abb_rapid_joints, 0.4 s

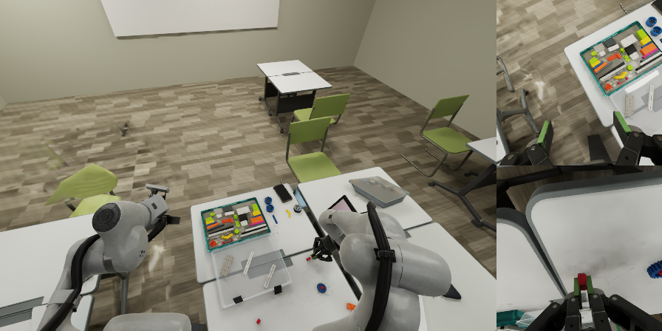R joints -3 13 -10 -143 36 133 29, 393 -322 34, -17 44 -88, -94 -34 1, 12. L joints 5 -63 5 -160 1 126 11, 351 356 395, 49 -1 -87, -2 -100 -1, 88. Camera -55 5 1137, 70 4 -71, 7 -100 1
T_ROB_R: MoveAbsJ [-3.1,13.3,-9.5,-142.6,35.9,133.5,28.7], vmax, fine, tool0;
T_ROB_R: g_MoveTo 11.7;
T_ROB_L: MoveAbsJ [4.8,-62.9,5.4,-159.6,0.6,126.0,10.7], vmax, fine, tool0;
T_ROB_L: g_MoveTo 87.6;

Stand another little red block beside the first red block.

T_ROB_R: MoveAbsJ [-3.1,15.3,-9.1,-142.2,37.2,134.7,27.4], vmax, fine, tool0;
T_ROB_R: g_MoveTo 0.2;
